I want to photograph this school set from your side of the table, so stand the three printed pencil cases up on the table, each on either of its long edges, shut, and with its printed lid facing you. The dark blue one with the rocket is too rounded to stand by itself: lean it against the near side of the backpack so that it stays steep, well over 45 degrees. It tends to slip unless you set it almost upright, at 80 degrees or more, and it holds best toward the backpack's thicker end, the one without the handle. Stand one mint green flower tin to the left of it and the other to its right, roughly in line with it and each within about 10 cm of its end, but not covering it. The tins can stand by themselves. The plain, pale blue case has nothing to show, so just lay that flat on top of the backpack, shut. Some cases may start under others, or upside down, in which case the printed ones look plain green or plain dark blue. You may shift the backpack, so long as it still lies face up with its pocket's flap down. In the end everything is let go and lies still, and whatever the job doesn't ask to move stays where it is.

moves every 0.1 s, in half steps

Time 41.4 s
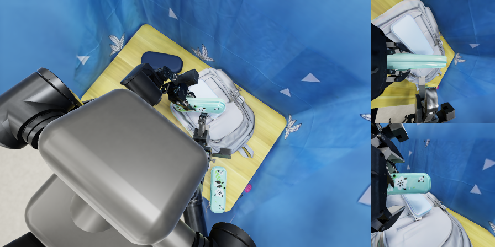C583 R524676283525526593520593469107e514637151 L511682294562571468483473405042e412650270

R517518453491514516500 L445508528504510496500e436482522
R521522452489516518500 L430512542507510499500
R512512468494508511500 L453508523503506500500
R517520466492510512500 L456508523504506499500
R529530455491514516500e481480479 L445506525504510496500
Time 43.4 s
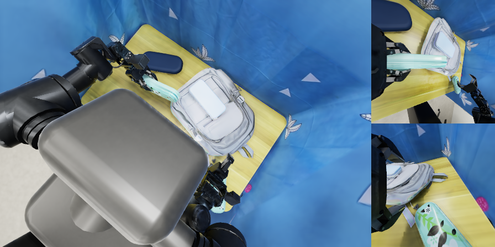C583 R544699236538574556441566453107e502619133 L464687318552576461449491414042e377631278

R507512430487528525500 L452512524507510505500
R505508431489528523500 L453514523505508506500
R502506434489528523500 L456516523507508507500
R502506434489528523500 L459516523507510507500
R499504436490528525500 L462518521507508507500
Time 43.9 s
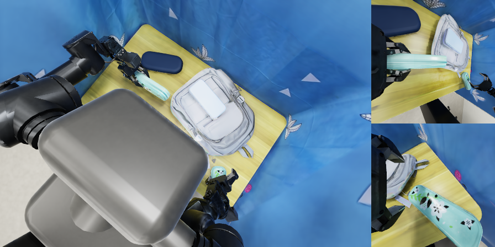C583 R545702217530588536416542467107e496614131 L452690325544581462441494419042e373626282

R498502435490528525500 L462520521507508507500
R498500438489528523500 L465520518507508507500e489482521
R496500439489528523500 L466522519505508509500
R493502444492528524500 L470524514505510509500
R494504446492528524500 L472526514505508509500
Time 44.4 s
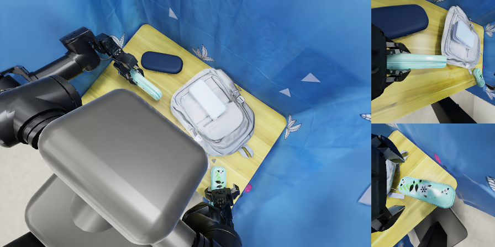C583 R542704201515597521402518487107e491611131 L443696329535586464435495424042e372623286

R494508452492528524500e507506502 L478530514505508509500
R494510457490528522500e515514502 L482534513505508509500
R498512477493520517500 L490538507504506504500
R503512495497512511500 L496538504503504503500
R501512499498508507500 L496532501
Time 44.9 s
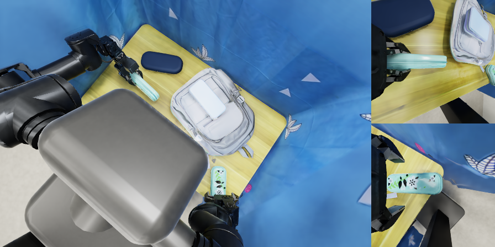C583 R541707193502599513400501505107e493614133 L440705331529589466432494427042e373623289

R503508500498504504500 L501522501501502501500
R501504499e522504494 L500518500
Re522498491 L501516499
R503498503 L501516499
L504514499
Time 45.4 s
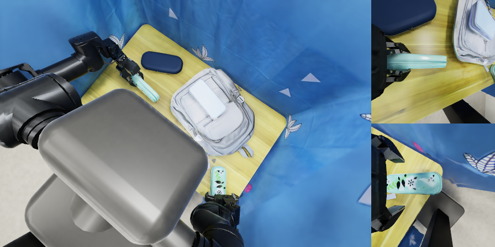C583 R541708193500599512400499507107e496615132 L440709332527590466431494428042e375625290

L503512500
L501512499
L501514499
L503510497
Re513496494 L503504497499500499530
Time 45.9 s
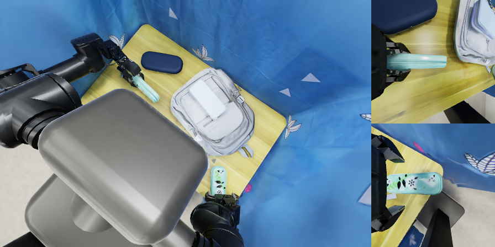C583 R541708193500599513400500507107e496615132 L440711332528590466431494428046e376625291

Re512496495 L501502499499500499530
L501502499499500499522
L501502499500500500506
hold
hold
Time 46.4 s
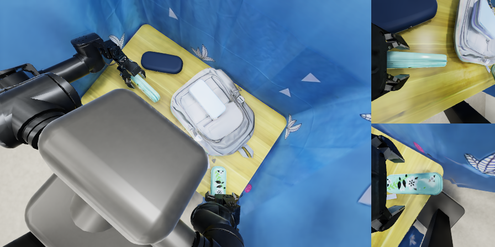C583 R541708193501599513400500507107e497615132 L440711332528590466431494428071e376626291

hold
hold
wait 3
R503530506
R505558512499502499500
R506556513
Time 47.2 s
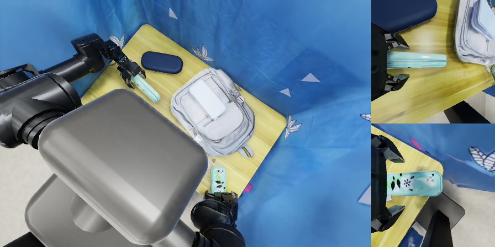C583 R541713193501599512400500507107e498618134 L440712332528590466431494428072e376626291

R504544513
R504540510
R501530507
R501518507
R501508504500500500460
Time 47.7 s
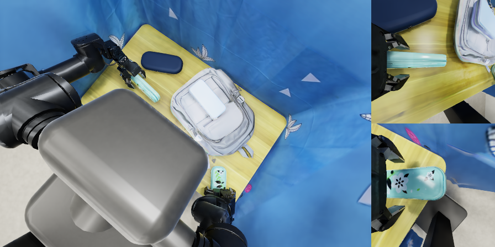C583 R542722195501599512400500508107e498623137 L440711332528590466431494428072e376626291

R500502503500500500460e511500498
R501502501500500500462e510498496
R503500500500498500482
R501500501500500500482
R501500501500500500482
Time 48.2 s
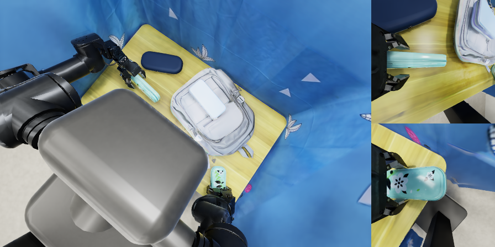C583 R541722195501599512400500507079e499623137 L440711332528590466431494428072e376626291

R503488500 L495482507
R503474500 L488464514
R503452500 L474436528
R501440499 L470416535
R500446506505490485490 L491430514496496496500
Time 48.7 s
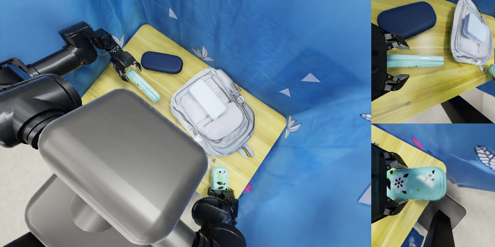C583 R543712196504599513400503506079e499619134 L437698336529589465431494428072e372621291

R499458511510482472490 L513452488489494488500
R485476511508482476490 L533476462486492488500
R487486509505484479490 L544488453489492488500
R489492512505488482490 L542494451489496488500
R491494514505488482490 L539498451491496490500
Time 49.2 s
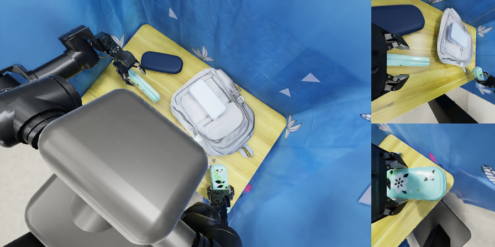C583 R543707200524595522404526493079e494611130 L446692327541582459435494424072e371623286

R492494515505488482490 L545498449491494490500
R489496515505488482490 L550498442489496491500
R491498508502492490490 L529498463493498495500
R490500507503492492490e507492493 L530498465495498494500
R498496513505488482490 L541498455492496491500
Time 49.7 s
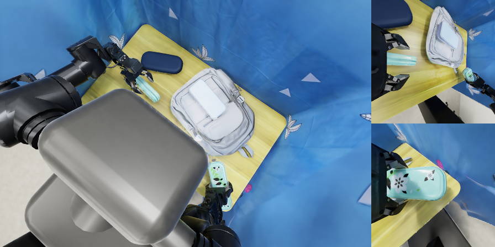C583 R542705204536589529410541486079e493608129 L457692316548576456437494422072e373627281

R492498515505486482490 L549498440489498491500
R492500510502490490490 L532498461493498495500
R492500510502492490490 L533498462495498494500
R496496514507488483490 L541498453492498494500
R492498518507486483490 L547496442490500492500
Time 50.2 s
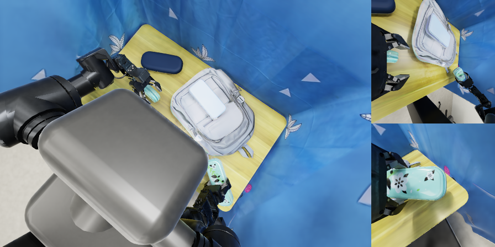C583 R542704208544582536417553481079e494607128 L466691305553570452439492421072e375630276

R494500508502492487490 L533496462495500494500
R494500511503492489490 L533496462493500495500
R498496518507488483490 L541496453492498494500
R496496520507486481490 L548492443490500492500
R495498512503490489490 L532496461493500495500e509508495
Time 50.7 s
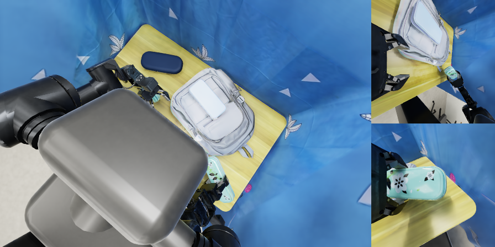C583 R541703212552573545429566475079e494607128 L477690293557563448439491422072e379634271

R495498512503490489490 L533494462495500497500
R499494520507488481490 L538494452492502497500
R495496521507486481490 L548490443490502495500
R495498512503492489490 L530494465495500497500
R498496513505492488490 L532492463493502495500
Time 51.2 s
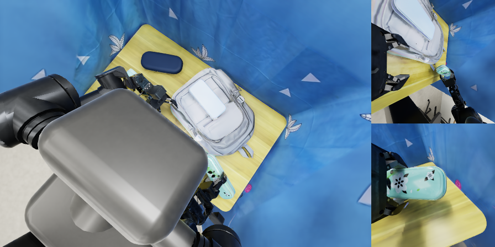C583 R540702216557563553441576472079e496608128 L486689282559558444438488423072e383637269

R498492518508488482490 L539494454492502497500
R495494521507486481490 L548490443489502497500
R496494522508484479490 L547488442489502497500
R496492525508484479490 L548488443492502497500
R496494522507486481490e497514508 L545488446492504497500
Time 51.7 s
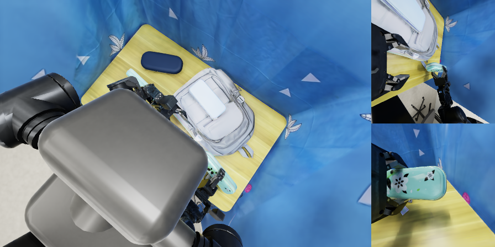C583 R539699221560548564460587472079e497611129 L498686269559552438437483425072e390641265

R494492524508486479490e494516511 L544488444489504497500
R497492521508488479490 L540492448489502499500
R497492521508488482490 L535494455492502500500
R498494515506492489490 L523496471494502500500
R498494513503494492490 L518500476494502500500e509506510
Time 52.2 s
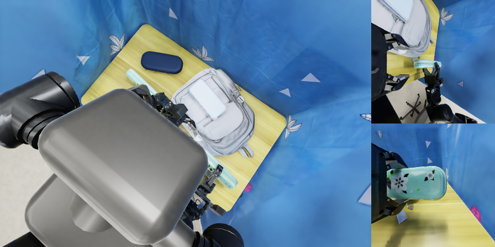C583 R538697226559535572475593474079e497614131 L506684259559547434435479427072e396644262

R498492515503492489490 L517504477494502500500e509504513
R498492515503494489490 L514506480
R499496511503496492490 L512506484497500500500
R498496510503496495490 L511504485
R500496508502496496490 L506504486496500498500
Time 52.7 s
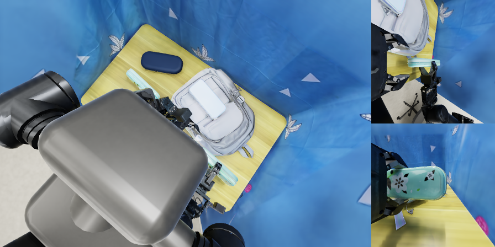C583 R538696229558529576484596476079e497616133 L510685254559544432434477428072e398646263

R500496508503496495490 L506502489e501502516
R500496508503496495490 L505504490496502501500e502502520
R498496507502498496490 L502506493
R498496507502498496490 L503504492
R500498503 L503504495
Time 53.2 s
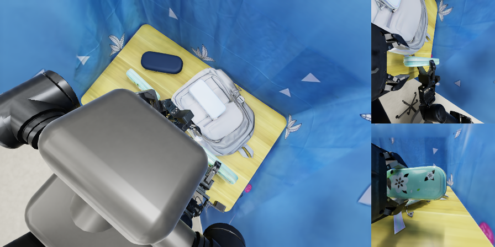C583 R537695231557526578488597477079e498617133 L512685251558542431434476429072e399646265

hold
hold
hold
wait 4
R501500501500500500504 L517514480
L533528459499498499500
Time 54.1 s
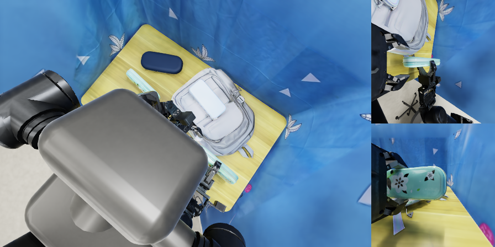C583 R537695231557525578489597477079e498617133 L514687249559542431434476429072e401647264

L537530448
L534528454e527508506
L535524458e529510514
L523520469
L517512477
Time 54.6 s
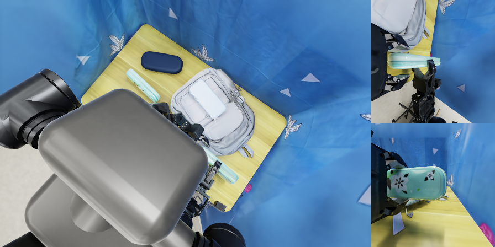C583 R538695231557525578489597477079e498618133 L522693239559542431434476429072e408649263

L508506490500500500494
L503500497500500500494e501500513
L500500500500500500488e499500514
L497502503500502500488
L499500501500500500488
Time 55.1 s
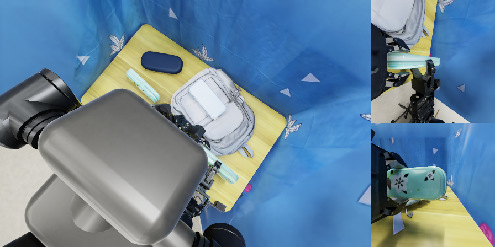C583 R538695231557525578489597477079e498618133 L523694238559541431434476429057e409649264

L496502501501500501488
L497502500500500500488
L497500500500500500488
L499502501499500501488
L500500500500500500488
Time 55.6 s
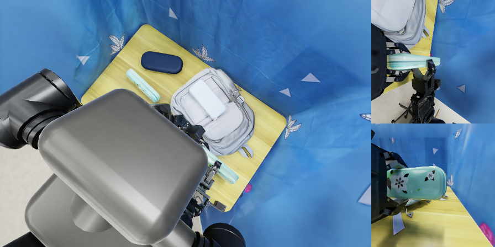C583 R538695231557525578489597477079e498618133 L523694238559541431434475429042e408649265

L500500500500500500488
L500500500500500500494
L500500500500500500494
R500498500500500500528 L500500500500500500494
R500498500500500500528 L500500500500500500504
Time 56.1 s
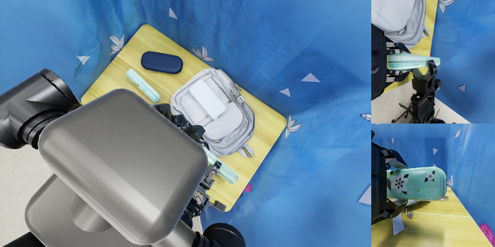C583 R538695231557525578489597477094e498617133 L523694238559541431434475429042e408649265

R499500499500500500521
R499502499500500500505
R499502499
R499502499
hold
R487498485
R473492470
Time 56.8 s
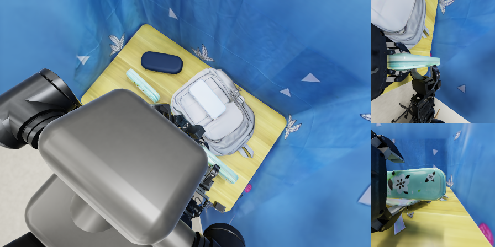C583 R536694229557524578489597478107e497616133 L523694238559541431434475429042e408649265

R458488457 L493506495501500499500
R452484449 L486512491503500497500e482496516
R466492466 L488510492e485496522
R486498488 L481524488516498494500
L480536483528494489500
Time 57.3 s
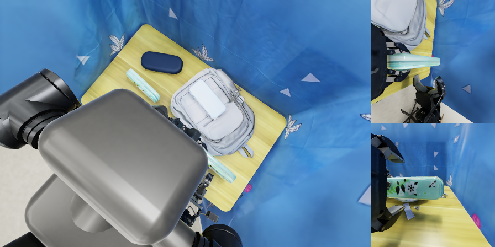C583 R529692222557525578488597477107e495610130 L520698237563545437435485425042e405648267

L474528475517498495500
L489526485509500498500
L506528497509500498500
L507530499508498500500
L510518499
